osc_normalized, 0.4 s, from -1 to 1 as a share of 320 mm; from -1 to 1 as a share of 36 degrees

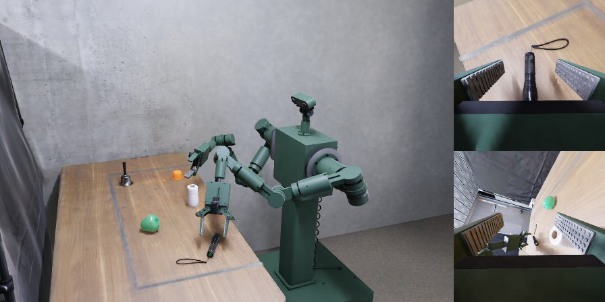R 639 -65 175, 66 74 -10, 13 -25 -96, 85. L 663 360 62, 32 52 -79, 85 -52 0, 85. Base. Camera 1091 1631 906, -34 -88 -34, -93 36 0

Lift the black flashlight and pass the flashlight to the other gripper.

[0.000, 0.000, 0.000, 0.000, 0.000, 0.000, -1.00, 0.007, 0.009, -0.048, 0.013, -0.011, 0.000, -0.10, 0.000, 0.000, 0.000]
